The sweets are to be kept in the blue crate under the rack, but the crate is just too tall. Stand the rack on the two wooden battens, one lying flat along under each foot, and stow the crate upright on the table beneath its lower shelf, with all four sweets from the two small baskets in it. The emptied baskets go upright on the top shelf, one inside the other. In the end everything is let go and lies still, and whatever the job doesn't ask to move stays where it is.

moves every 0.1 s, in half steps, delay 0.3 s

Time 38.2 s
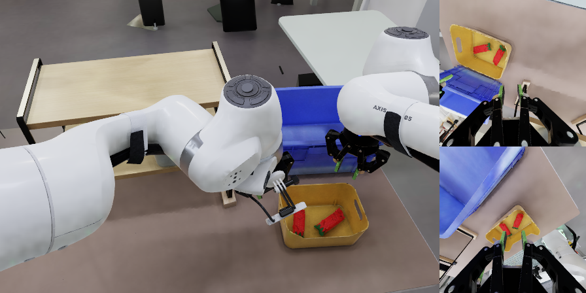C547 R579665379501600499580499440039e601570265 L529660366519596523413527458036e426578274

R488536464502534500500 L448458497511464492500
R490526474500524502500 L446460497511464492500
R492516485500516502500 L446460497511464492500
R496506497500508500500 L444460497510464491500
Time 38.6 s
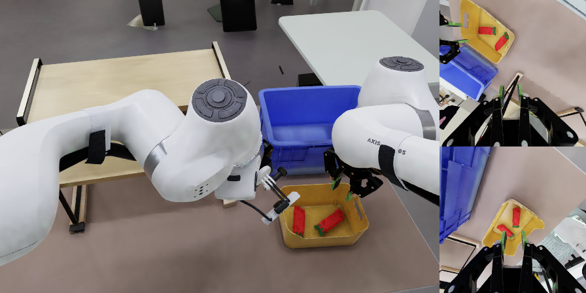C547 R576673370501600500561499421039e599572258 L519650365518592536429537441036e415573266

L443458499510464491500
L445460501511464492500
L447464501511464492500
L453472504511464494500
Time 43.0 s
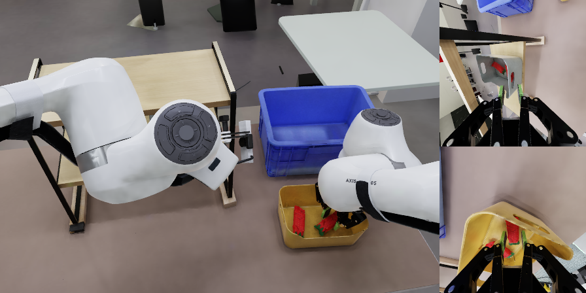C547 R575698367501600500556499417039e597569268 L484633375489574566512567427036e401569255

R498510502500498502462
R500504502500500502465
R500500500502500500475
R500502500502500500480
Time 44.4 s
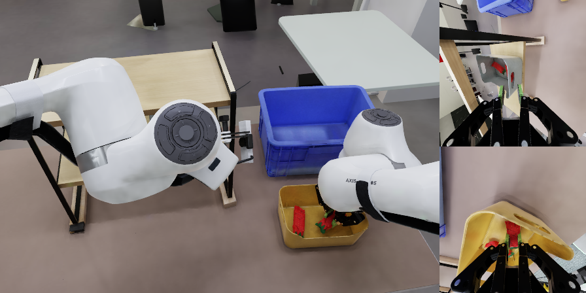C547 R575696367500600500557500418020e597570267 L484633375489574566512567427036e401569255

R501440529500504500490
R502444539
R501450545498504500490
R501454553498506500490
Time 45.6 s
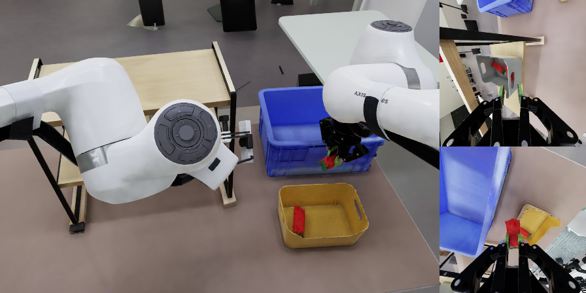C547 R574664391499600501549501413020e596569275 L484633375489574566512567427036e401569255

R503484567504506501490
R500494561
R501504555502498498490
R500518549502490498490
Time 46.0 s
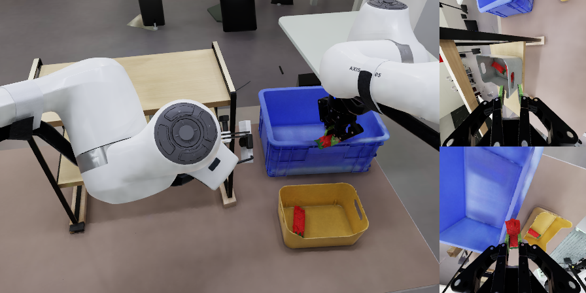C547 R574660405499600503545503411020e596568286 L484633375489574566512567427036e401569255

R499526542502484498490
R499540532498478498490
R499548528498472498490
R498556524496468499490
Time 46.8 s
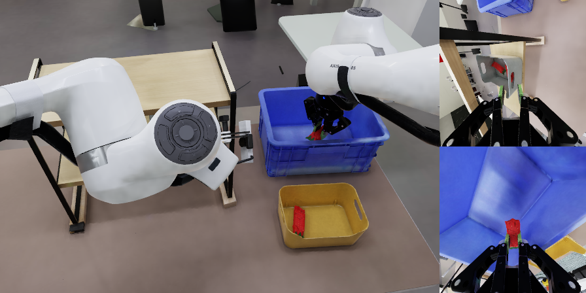C547 R573674420499600502567502426020e595572305 L484633375489574566512567427036e401569255

R502552512498484498490
R501534508500490498490
R501528506
R502524502500498500490
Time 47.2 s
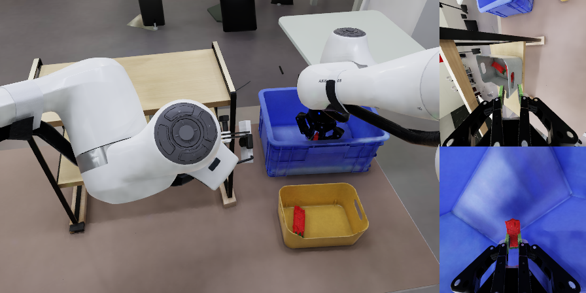C547 R572687422500600500582500443020e594575314 L484633375489574566512567427036e401569255

R502526502
R501520504
R502514502
R504512503
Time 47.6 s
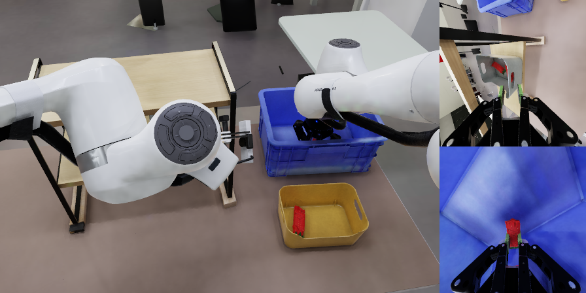C547 R571694422500600499584500446020e594577317 L484633375489574566512567427036e401569255

R504512503
R504512503
R502508502
R502504502500498498522
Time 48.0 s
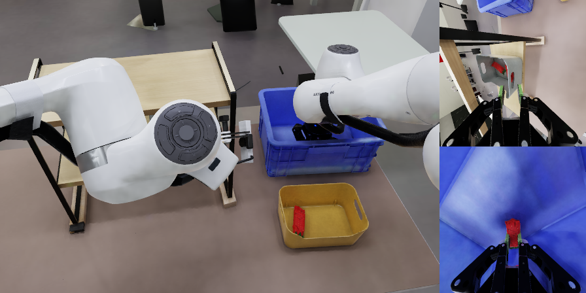C547 R571698423500600499584500446020e594578319 L484633375489574566512567427036e401569255

R502504502500498498522
R504502503500500500522
R503500505502500500513
R502498502
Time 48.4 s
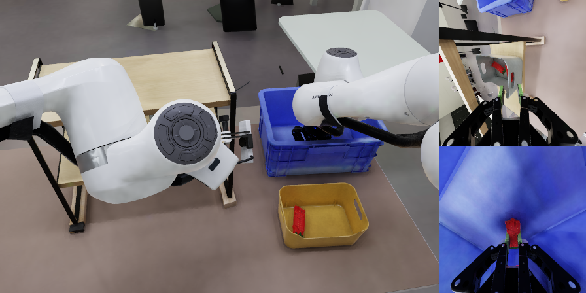C547 R571699422500600499584500446025e594578320 L484633375489574566512567427036e401569255

hold
hold
hold
hold
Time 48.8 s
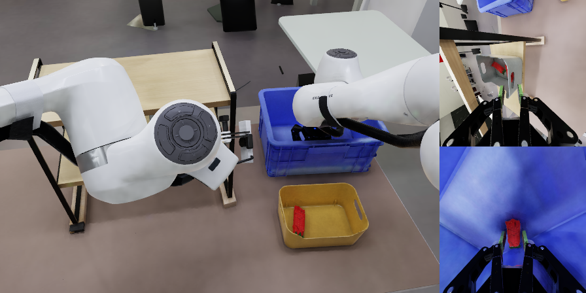C547 R572700423500600500585500447042e594578320 L484633375489574566512567427036e401569255

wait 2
R502490500
R502480500
R500456500
R498442500498498500500
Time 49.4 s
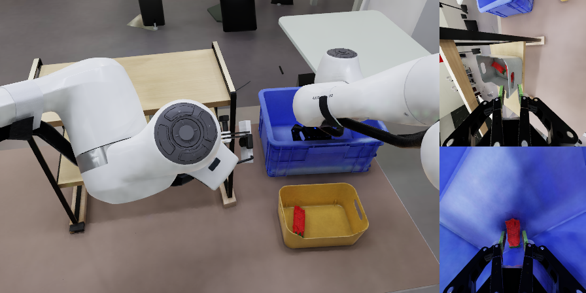C547 R572699423500600500585500447042e594578319 L484633375489574566512567427036e401569255

R493432493496488501500
R490434486493480503500
R487436482493472503500
R485436479491466503500
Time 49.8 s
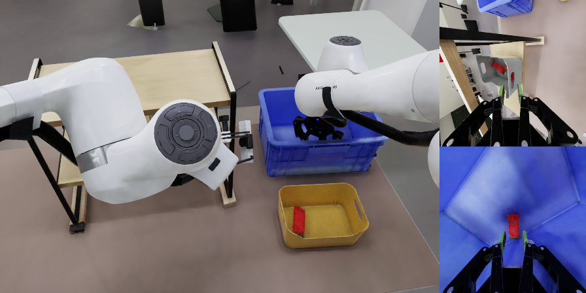C547 R572690423500600500586500448042e594576316 L484633375489574566512567427036e401569255

R484436477491466505500
R483436479491466505500
R485440477493468503500
R484444473493472503500
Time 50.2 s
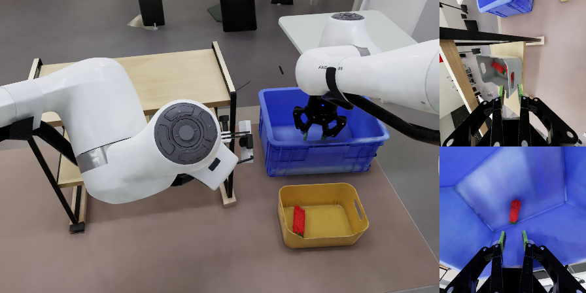C547 R569676419499600495595499468042e594574311 L484633375489574566512567427036e401569255

R486456463497488504500
R487466455501500506500
R487486443505514505500
R484498437507524505500
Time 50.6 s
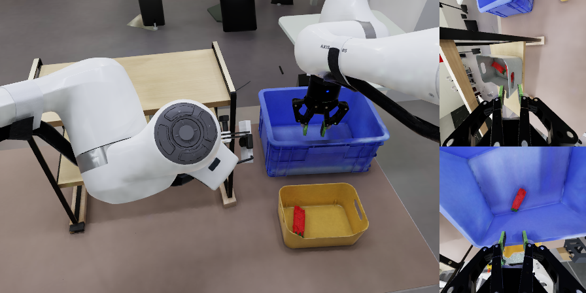C547 R566664413499600490599500489042e594572306 L484633375489574566512567427036e401569255

R487510433509524506500
R489514433509520506500
R490522436506512503500
R488528439504504503500
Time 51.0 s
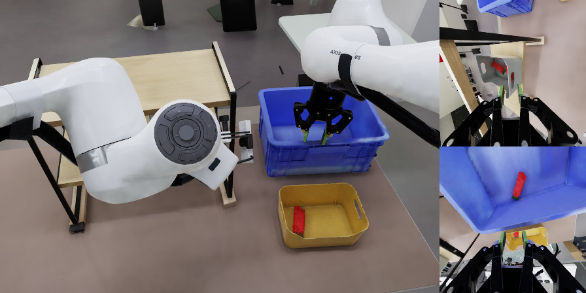C547 R563661401494600494597504478042e595569293 L484633375489574566512567427036e401569255

R489532441
R494532440503498505500
R493530442503496505500
R494526450
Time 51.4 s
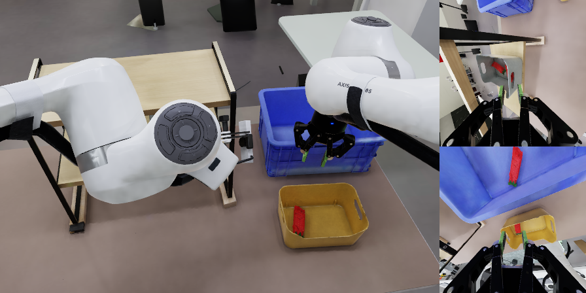C547 R561665388491600498595507471042e596568278 L484633375489574566512567427036e401569255

R494520465
R494516473502498502500
R496514477
R498512477
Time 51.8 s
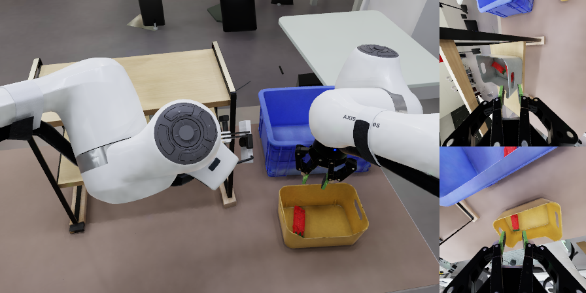C547 R560671376489599499596510472042e597569267 L484633375489574566512567427036e401569255

R495508481
R496508487
R498508489502500502500
R498506489
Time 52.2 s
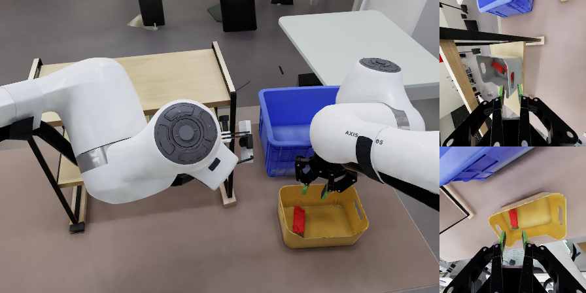C547 R560674371489599499596511473042e598570263 L484633375489574566512567427036e401569255

R498506488
R496506489
R497504493
hold
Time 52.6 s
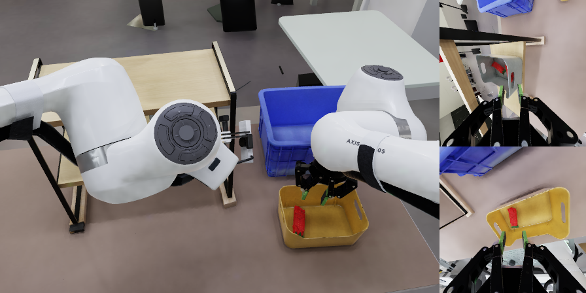C547 R559675368488599499596512473042e599571261 L484633375489574566512567427036e401569255

hold
hold
hold
R498510500502496502500
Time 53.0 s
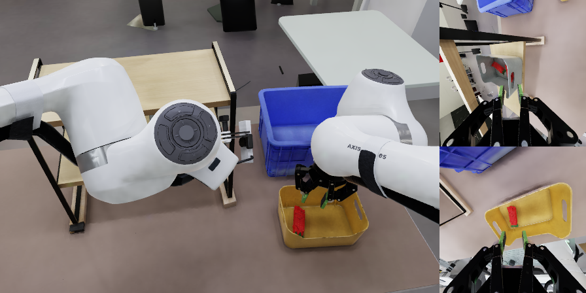C547 R559676367488599500596512473042e599571259 L484633375489574566512567427036e401569255

R496520499503494505500
R494544499505492507500
R490558498507490509500
R490566500505494507500
R489556502
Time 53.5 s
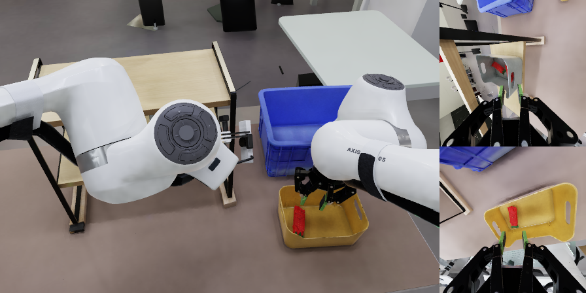C547 R558679367486599501596514476042e599571260 L484633375489574566512567427036e401569255

R491538505500498502500
R491530505
R493528503
R494526501
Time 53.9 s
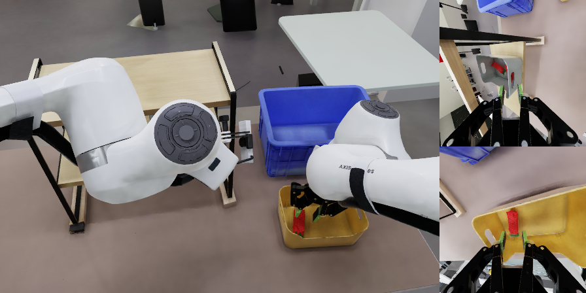C547 R557691366482598503596518480042e599570265 L484633375489574566512567427036e401569255

R496520501
R495516503
R495516503
R496516501
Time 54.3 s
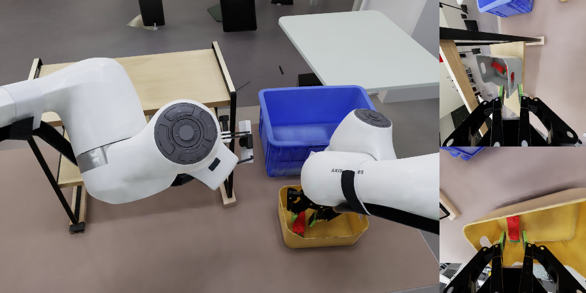C547 R555696367481598502596519481042e598569271 L484633375489574566512567427036e401569255

R496514501
R496510501502500500460
R496510501502500500460
R500506502500500500462
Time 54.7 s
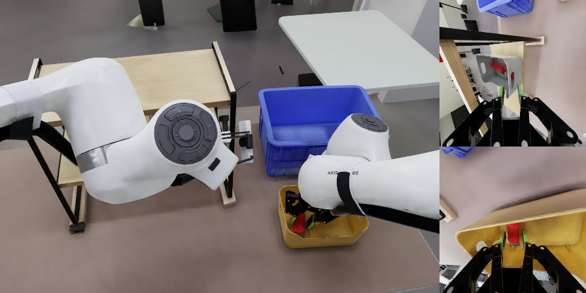C547 R555699367481598502596519481042e598569273 L484633375489574566512567427036e401569255

R500502502500498500472
R500502500500498500480
R500502500500500500480
R500502500498500500480
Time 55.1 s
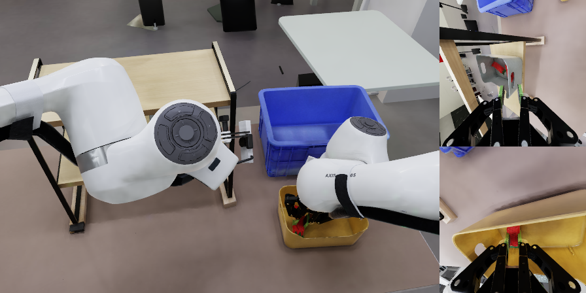C547 R554700367481598503596519481021e597569274 L484633375489574566512567427036e401569255

R502492500 L499506506
R504484501 L498514510
R508460499 L496528522
R512440498 L493538529
R514430500 L494538525494500499500
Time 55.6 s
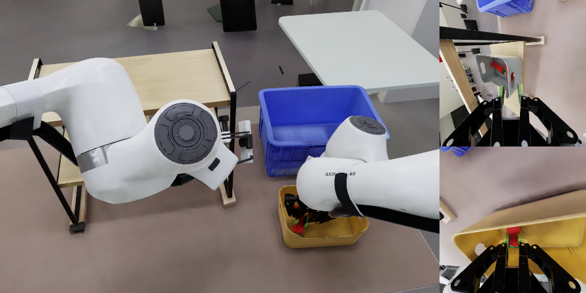C547 R554700367481598502596519481021e598569273 L483634375489575566512567426036e401569255

R517434505 L498532514488502498500
R518442515 L504516490476502496484
R519442521496498497490 L505510472466500494484
R519446532495498495490 L506506463461500493487
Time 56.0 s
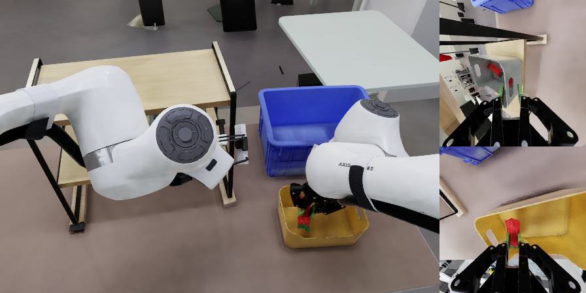C547 R557688367481598503596519481021e599570265 L482641380489577563512564424036e404570259

R519450542495498495490 L508510461461500493500
R520454548495498495490 L508510465461500493500
R521454546495498495490 L508506465460502495500
R521452546495498495490 L508502465463502494500
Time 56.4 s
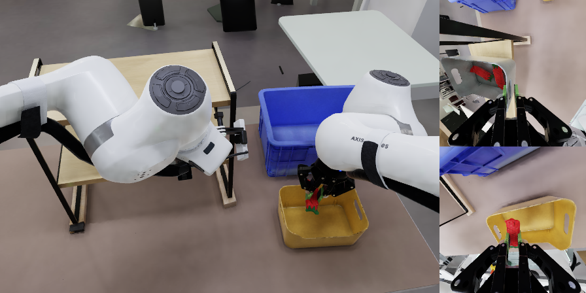C547 R560677373483599500597517481021e600570265 L483644375492590544515544412019e405570261

R521452546495498495490 L508504465464500494500
R522456548495498495490 L505504470478500496480
R522460550495500495490 L506500475488500498480
R520466552497502495490 L507500473496500499483
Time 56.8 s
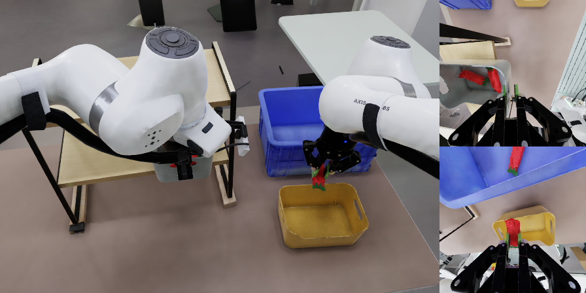C547 R564668382486599497597513482021e598569273 L484645367496598517516518403020e408571264

R519470554497504495490 L503498472498500500493
R521474554499506496490 L505492458
R523478557499508496490 L507484444
R522486560501510494490 L509486433
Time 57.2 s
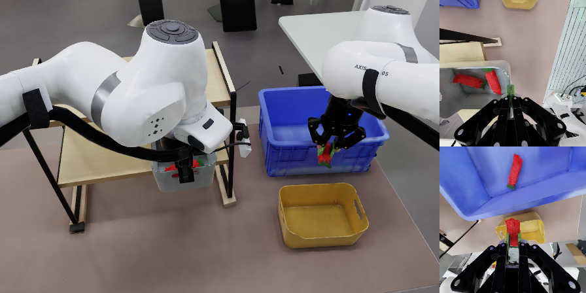C547 R568661393489599495598510481021e597568283 L486646362497600509516509402003e409571264

R520492562501510494490 L507494432500502500497
R520498560503508496490 L512498437500510500497
R523502558503508496490 L517494444500516500497
R524512553503504494490 L523490449500524498497
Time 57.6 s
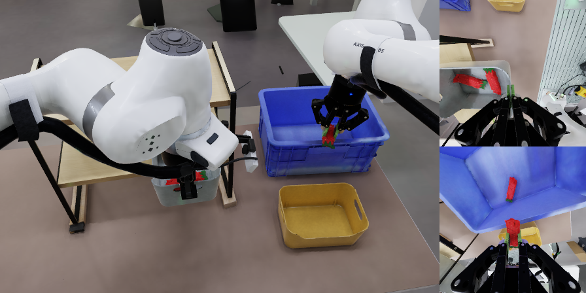C547 R573657405491600495596507475021e597569293 L488643350498600509515509402003e405570259

R521518546 L524490453500528500497
R522528538503496496490 L529490462500534498497
R525530533503492496490 L533494471500538500497
R524542524503486496490 L539502486500536500497
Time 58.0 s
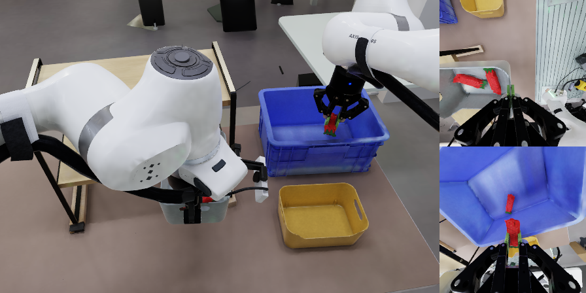C547 R577660417494600497596505471021e596571302 L492642338499600509501509400003e402569255

R523548520503482496490 L545506497500536500497
R526554514503480496490 L551514510500538498497
R525556510501478496490 L554518519500538498497
R525558508501478496490 L554520527500538498497
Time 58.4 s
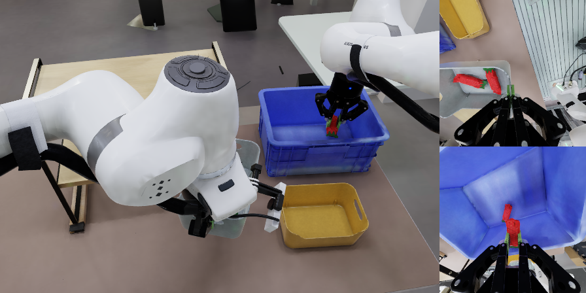C547 R582668423496600498598503479021e596573309 L499642333501600509474509404003e403569255

R525560510503478496490 L556522529500538500497
R519560507502482498490 L555522533500536500497
R513560506502486498490 L555522535498536500497
R509560506502492498490 L553522537498538498497
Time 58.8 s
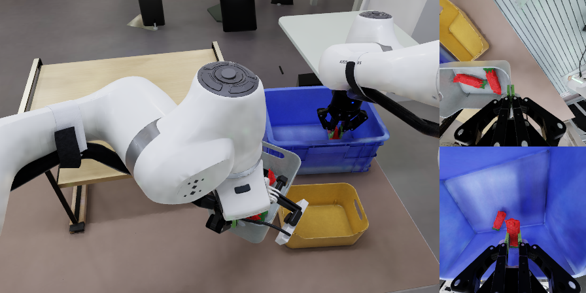C547 R587681424499600498600501495021e596575314 L510646337504600508447509416003e411571260

R506560503 L550522539500538498497
R502538500 L548522540500538498497
R502516502 L550522541500538500497
R502502502500500500522 L547524544498538500497
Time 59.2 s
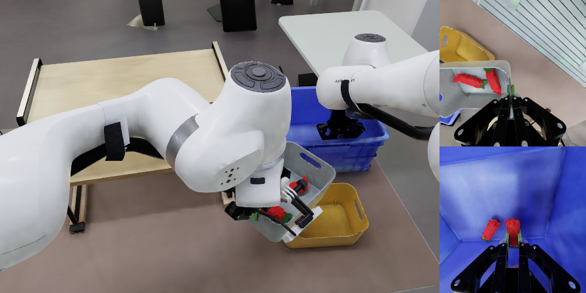C547 R589695425500600499600500503021e596578319 L521652344506600507426509434003e421575268

R502502502500500500522 L546524542498538500497
R502502502500500500521 L542520541498536500497
R502498502500500500512 L536518538500530500497
R502496502 L528512529498522500497
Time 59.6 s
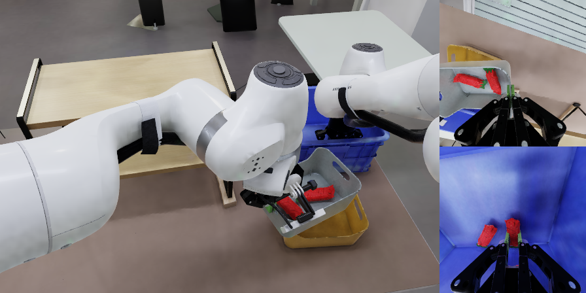C547 R589699425500600499600500503025e596579321 L531658353508600505410509458003e430581276

L520508524498518500497
L517504519498516500497
L517506519500514498497
L514506514500512498497
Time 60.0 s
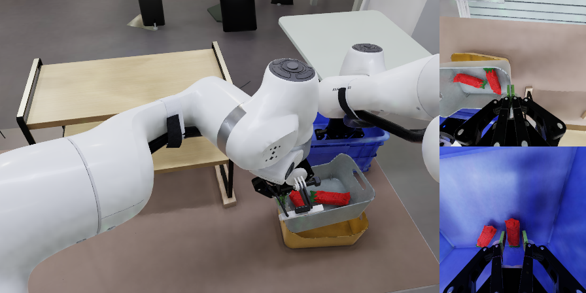C547 R589699425500600499600500503042e596579322 L538662360508600503403509477003e438588284

L510504512500510500497
L509502510500508500497
L509502510500506500497
L508502511500508500497
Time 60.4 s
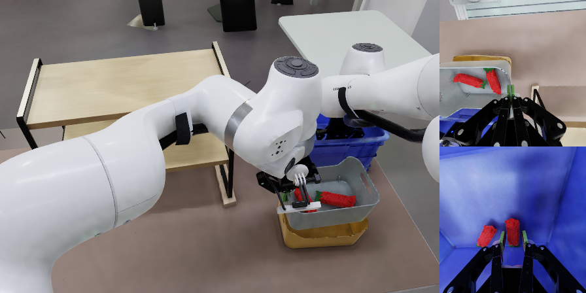C547 R589699425500600498600500503042e596579322 L541664364509600502401509487003e441592287

L508502511498508500497
L507500507
L504496503
L500496500
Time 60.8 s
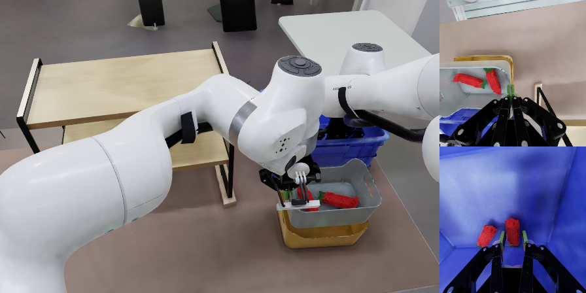C547 R589699425500600498600500503042e596579322 L543665365508600501401509493003e442595289

hold
hold
hold
hold
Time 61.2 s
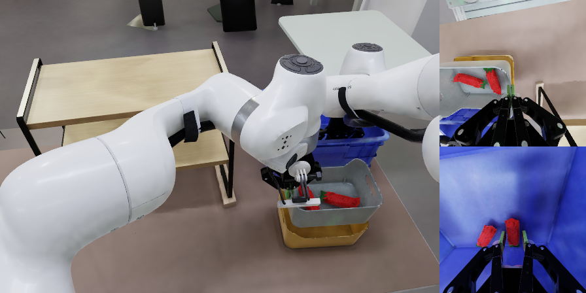C547 R589699425500600498600500503042e596579322 L543665366509600501401509494003e443596290

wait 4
R500492500 L498512502500502500497
R500482500 L498522502
R498458498 L499538504
R499440496 L502544502
R493430491500492500500 L502550502
